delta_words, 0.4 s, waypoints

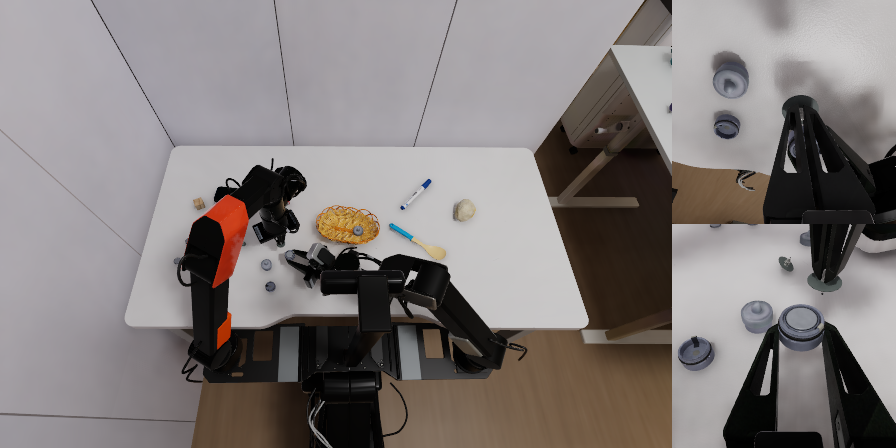R -109 882 397, -89 15 43, 43 0 90, 26. L -141 858 432, -1 100 -2, 88 2 48, 4. Camera 937, 1 87 49, 100 -1 0

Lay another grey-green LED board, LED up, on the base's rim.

R down 1 tipaway 0 close 26 L right 26 up 16 near 32 tipaway 1 ccw 24 close 4
